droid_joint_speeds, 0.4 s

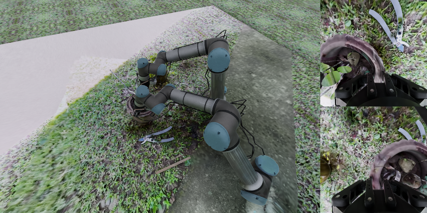R joints 65 -76 100 -113 -90 2, 562 -421 166, -1 1 -100, 46 89 0, 28. L joints 41 -46 61 -121 -92 -21, 652 -247 163, 16 -23 -96, 48 87 -13, 29. Camera 645 492 1130, -13 -62 -78, -98 21 0

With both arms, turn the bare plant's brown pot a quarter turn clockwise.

[0.02, -0.09, 0.10, -0.01, 0.02, 0.38, 1.00, 0.05, 0.10, -0.19, 0.14, -0.12, 0.38, 1.00]
